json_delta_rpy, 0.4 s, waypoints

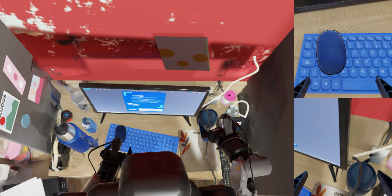R 338 -304 245, 78 24 -58, 29 -96 -2, 101. L 276 118 72, 71 -18 -68, -24 -97 1, 89. Camera 63 -24 1271, 36 0 -93, -5 -100 -2

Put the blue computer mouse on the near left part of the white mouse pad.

{"left": {"position": {"x": 28.5, "y": -0.4, "z": -8.9}, "rotation": {"roll": 1.0, "pitch": 1.5, "yaw": 9.8}, "grip": 0.87}}
